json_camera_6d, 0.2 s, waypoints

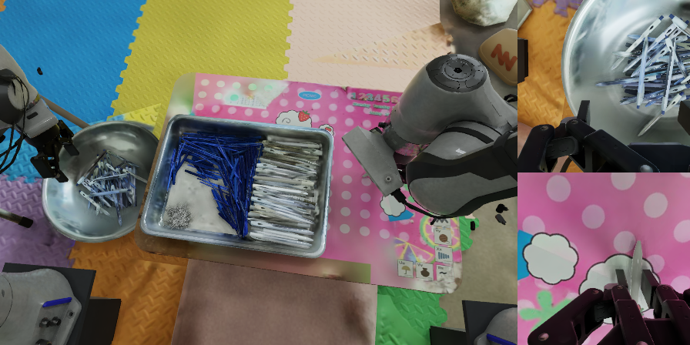R 274 -9 743, 5 35 93, -49 -81 33, 23. L -491 -12 848, 9 65 75, -7 -75 66, 89. Camera 984, -5 -36 -93
{"right": {"position": [0.274, -0.009, 0.743], "rotation": [-0.872, 0.471, -0.133, -0.488, -0.808, 0.330], "gripper": 0.023}, "left": {"position": [-0.491, -0.012, 0.848], "rotation": [-0.993, 0.111, 0.028, -0.065, -0.750, 0.658], "gripper": 0.089}}

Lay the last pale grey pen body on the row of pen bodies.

{"right": {"position": [0.273, -0.010, 0.743], "rotation": [-0.872, 0.472, -0.133, -0.488, -0.808, 0.331], "gripper": 0.023}, "left": {"position": [-0.491, -0.012, 0.848], "rotation": [-0.993, 0.113, 0.028, -0.066, -0.750, 0.658], "gripper": 0.089}}
